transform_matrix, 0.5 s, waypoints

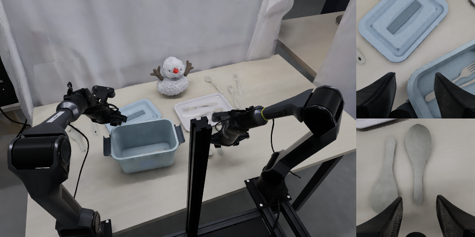R 204 -219 65, 35 -6 -93, -15 -99 1, 41. L 347 169 172, 38 -30 -87, -55 -83 5, 48. Camera -323 118 838, 66 -20 -72, -29 -96 0
right matrix: 0.924 -0.153 0.351 0.204 -0.140 -0.988 -0.061 -0.219 0.356 0.007 -0.934 0.065; gripper: 0.041
left matrix: 0.741 -0.551 0.384 0.347 -0.461 -0.833 -0.304 0.169 0.487 0.048 -0.872 0.172; gripper: 0.048

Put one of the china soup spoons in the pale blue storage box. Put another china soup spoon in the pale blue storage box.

right matrix: 0.924 -0.153 0.351 0.204 -0.141 -0.988 -0.060 -0.219 0.356 0.006 -0.934 0.065
left matrix: 0.884 0.128 0.449 0.387 0.131 -0.991 0.025 0.300 0.448 0.036 -0.893 0.109
